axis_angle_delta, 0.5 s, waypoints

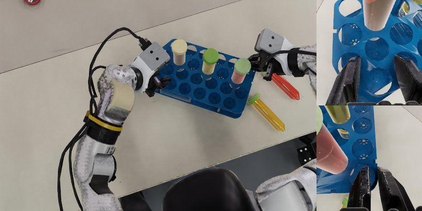R 295 -259 118, 43 55 -71, 74 -67 -7, 10. L 348 -58 110, 13 -65 -74, -96 -28 8, 40. Camera 86 55 963, 22 -9 -97, -37 -93 0

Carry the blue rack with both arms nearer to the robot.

right position: -6.8 7.0 -1.2; rotation: 0.23 -0.93 -0.27 2.8; gripper: 0.0
left position: -6.4 6.9 -0.7; rotation: 0.09 -0.90 -0.42 2.8; gripper: 0.0
